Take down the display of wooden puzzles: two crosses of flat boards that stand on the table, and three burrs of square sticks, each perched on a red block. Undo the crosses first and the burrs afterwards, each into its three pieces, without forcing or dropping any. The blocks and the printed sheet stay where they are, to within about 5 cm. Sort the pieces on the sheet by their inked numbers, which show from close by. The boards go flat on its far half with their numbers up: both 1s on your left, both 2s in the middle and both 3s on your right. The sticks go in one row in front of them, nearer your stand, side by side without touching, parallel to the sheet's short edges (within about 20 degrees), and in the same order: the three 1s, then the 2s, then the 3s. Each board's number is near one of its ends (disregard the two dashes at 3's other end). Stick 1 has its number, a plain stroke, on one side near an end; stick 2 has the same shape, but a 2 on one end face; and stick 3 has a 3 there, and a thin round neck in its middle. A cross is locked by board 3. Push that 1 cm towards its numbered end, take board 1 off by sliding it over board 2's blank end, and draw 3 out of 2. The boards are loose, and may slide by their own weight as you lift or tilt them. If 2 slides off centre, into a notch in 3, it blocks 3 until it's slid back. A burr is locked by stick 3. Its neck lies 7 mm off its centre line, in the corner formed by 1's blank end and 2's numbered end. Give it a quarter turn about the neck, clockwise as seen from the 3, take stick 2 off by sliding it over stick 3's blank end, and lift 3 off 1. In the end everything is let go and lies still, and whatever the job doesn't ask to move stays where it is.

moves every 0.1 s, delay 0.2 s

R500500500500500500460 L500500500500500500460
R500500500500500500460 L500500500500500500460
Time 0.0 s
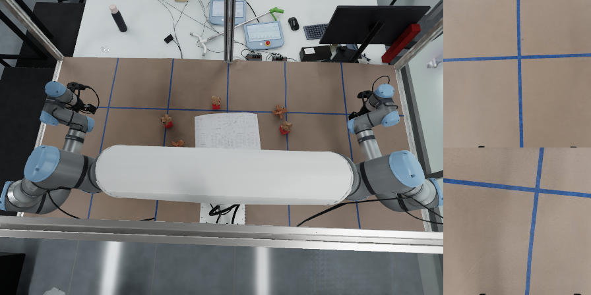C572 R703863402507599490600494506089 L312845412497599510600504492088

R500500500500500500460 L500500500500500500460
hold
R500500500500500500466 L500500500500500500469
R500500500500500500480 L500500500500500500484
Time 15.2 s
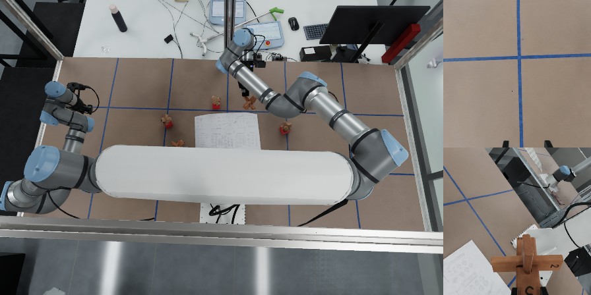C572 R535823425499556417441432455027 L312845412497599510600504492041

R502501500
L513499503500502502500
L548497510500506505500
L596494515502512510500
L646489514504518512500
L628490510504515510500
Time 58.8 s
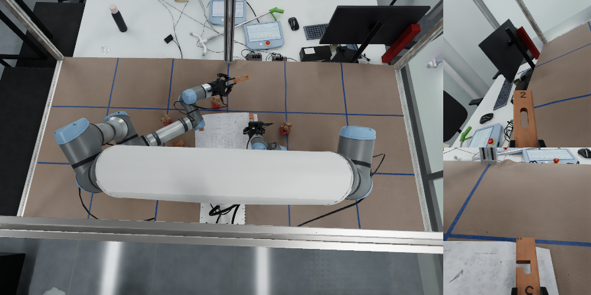C572 R552896413498568573600499504027 L522842459577536553528555421027

L491580457465461493490
L487577453468461494490
L483572450471461494490
L480567447475461495490
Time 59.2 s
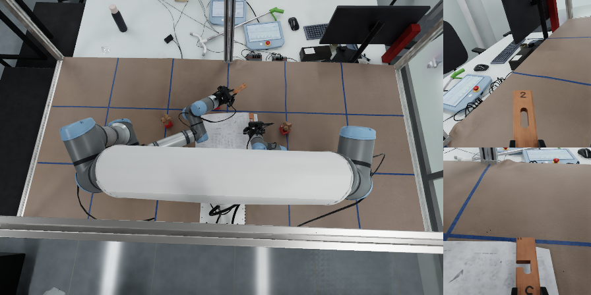C572 R552896413498568573600499504027 L522862451561552560555526421027

L477561446478462496490
L475555445482463496490
L473549445485465497490
L472543447488467497490
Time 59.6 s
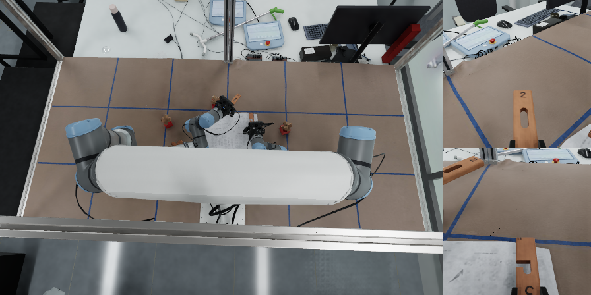C572 R552896413498568573600499504027 L518878439543564563579507439027

L472537449491470498490
L473531452494473498490
L474525456496475499490
L476520461497478499490
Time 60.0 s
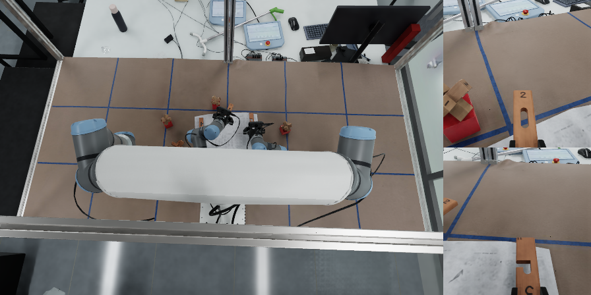C572 R552896413498568573600499504027 L511889426526571565593500463027

L479516466498481499490
L482513471499485499490
L485510477500488499490
L489507484500492499490
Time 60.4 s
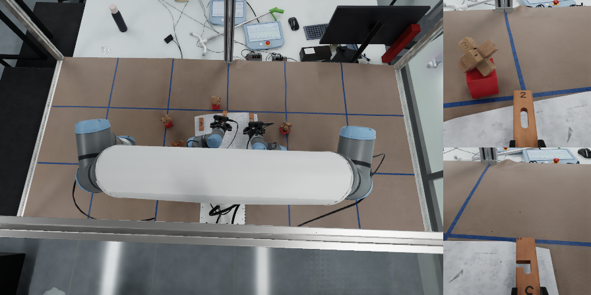C572 R552896413498568573600499504027 L505894417514573567598498481027

L493504490500495500490
L495503494
L497502497
L498501499
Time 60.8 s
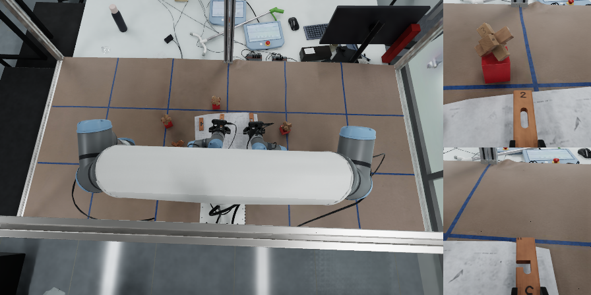C572 R552896413498568573600499504027 L502896412510573568599497489027

L498501499
hold
hold
hold
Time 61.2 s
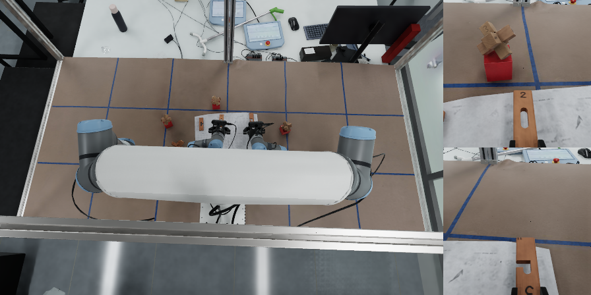C572 R552896413498568573600499504027 L502896412509573568599497490027

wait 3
R500506500 L501505500501500499490
R500512500499500499490 L502511500
R499518500 L502517499501500498490
R499518500 L501519499
R498518500 L502517499
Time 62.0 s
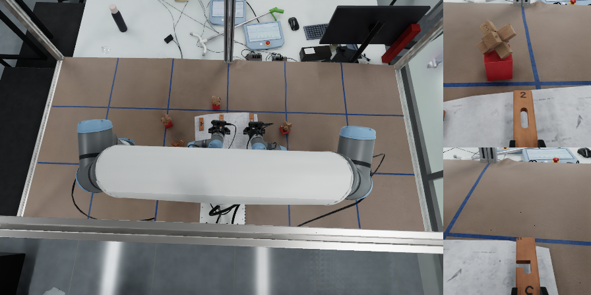C572 R552897413499568573600498504027 L502896412509573568599497490027

R498516499 L502515500
R498513499 L502512500
R498509498 L501509500
R499506498 L501506500
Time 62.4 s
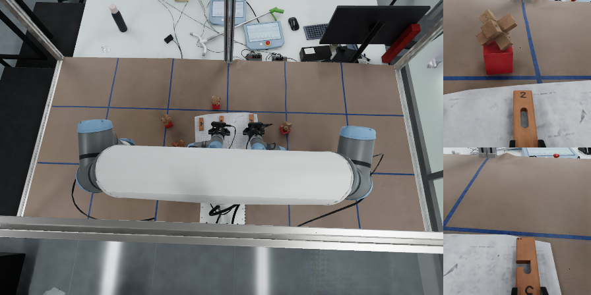C572 R552902413499568573600497503027 L502901411510572568599496490027

R499503498 L501503500
R499502499500500500514 L501502500501500499514
R499501499500500500512 L501501500501500499511
R499500499500500500512 L501500500501500499511
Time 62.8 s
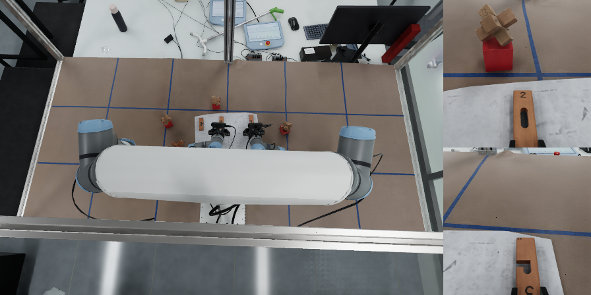C572 R552903413499568573600497503027 L502903411510572569599496490027

R498499499499500500512 L501499500500500500511
R499495499499500500509 L500495500500500500507
R499491499 L500492500
R499483500 L500484500
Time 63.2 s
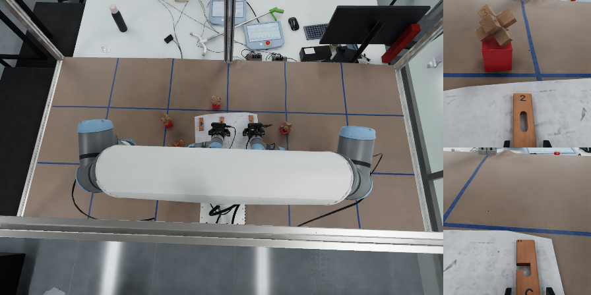C572 R552904413499569573600497503039 L502903411511572569599495490038

R500477500 L500476500
R501470501 L499470501
R501465501 L498464501
R501471501 L498471501
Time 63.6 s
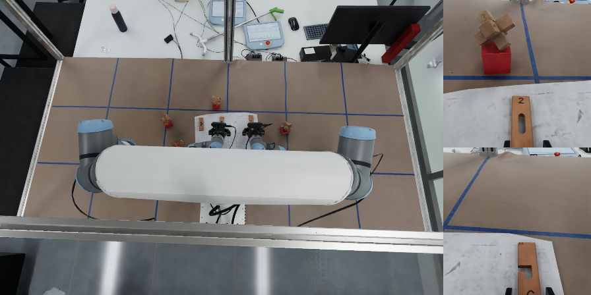C572 R551900412499569572600498504038 L502900411511572569599495490038

R501479501 L498479501
R501487501 L498488501
R501493501 L498493501
R501497501 L498496501
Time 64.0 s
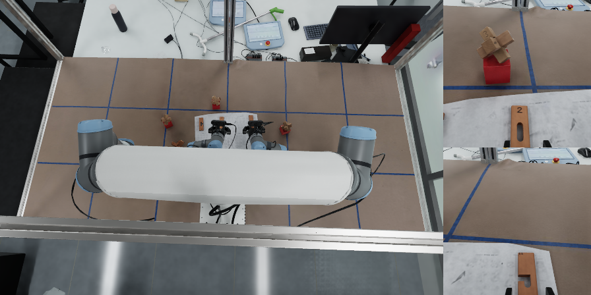C572 R551894412499569572600498504038 L502893411511572569599495490038

L498498501
hold
R501502500
R500502500
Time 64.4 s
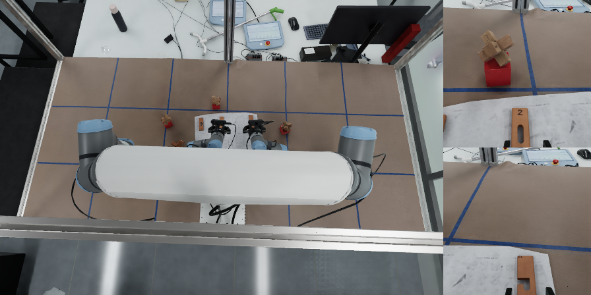C572 R551892413499569572600498503038 L502892411511572569599495490038

R500502500 L499501499499499499500
R500502500 L497502498498494496500
L494503495496488493500
L490503493494480489500
L487503490492474486500
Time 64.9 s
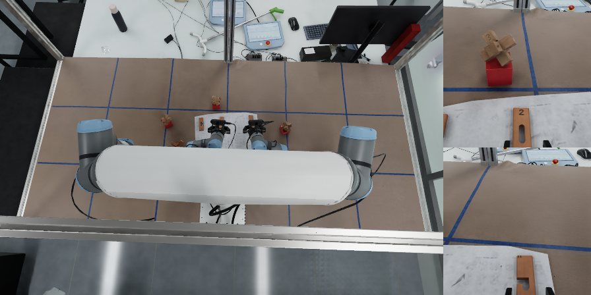C572 R552892413499569572600497503038 L501892411510572569599494491038

L484503489492470484500
L484502488492469483500
L485501489494471485500
L488500491495477488500
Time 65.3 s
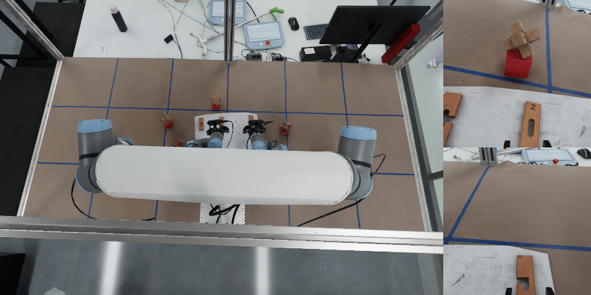C572 R552893413499569572600497503038 L498893409505576565598484511038

L491500494497484492500
L495500496498491495500
L497500498499495498500
hold
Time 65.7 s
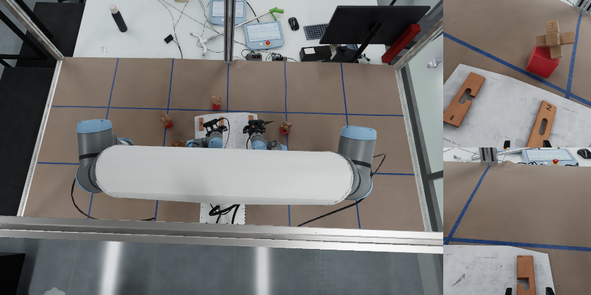C572 R552892413499569572600498503038 L495893407500579562592475532038

hold
hold
hold
L502499500
